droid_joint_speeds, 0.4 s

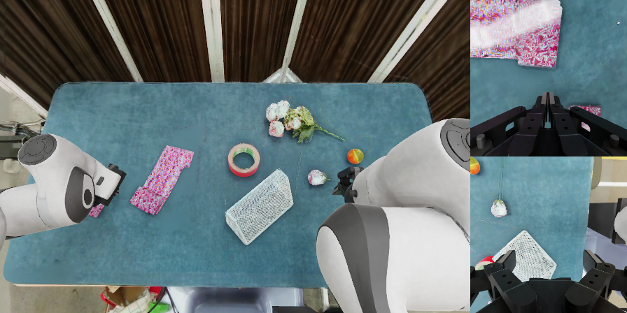R joints 0 -40 0 -154 1 112 44, 324 -246 303, -3 2 -100, -100 -1 3, 85. L joints 10 10 1 -149 -2 159 80, 428 330 57, 0 -1 -100, -93 38 0, 1. Camera 241 -33 851, 35 0 -94, 1 -100 0

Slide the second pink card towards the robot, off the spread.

[0.00, 0.00, 0.00, 0.00, 0.00, 0.00, 0.00, 0.00, -0.06, -0.01, -0.05, 0.02, 0.01, -0.03, -0.12, 1.00]
